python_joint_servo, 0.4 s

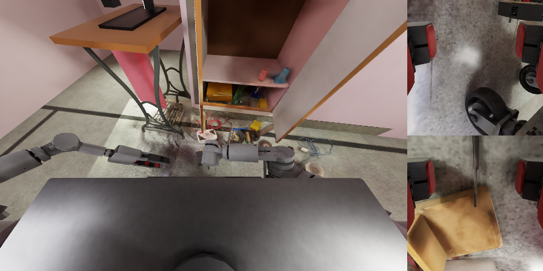R joints 144 -112 -14 47 55 -67 73, 456 -29 21, 14 2 -99, -14 99 -1, 106. L joints -83 -28 118 -110 -94 51 -11, 395 288 169, 6 -68 -73, -5 -73 68, 106. Torso joints 10. Base. Camera 139 1 931, 54 0 -84, 0 -100 0
right.servo_j([2.522, -1.955, -0.237, 0.827, 0.966, -1.178, 1.269])
right.gripper.move(0.106)
left.servo_j([-1.451, -0.482, 2.054, -1.921, -1.640, 0.894, -0.197])
left.gripper.move(0.106)
torso.move(0.010)
base.move(0.000, 0.000, 0.000)

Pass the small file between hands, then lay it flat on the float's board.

right.servo_j([2.518, -1.960, -0.241, 0.817, 0.966, -1.171, 1.260])
base.move(0.000, 0.000, 0.001)
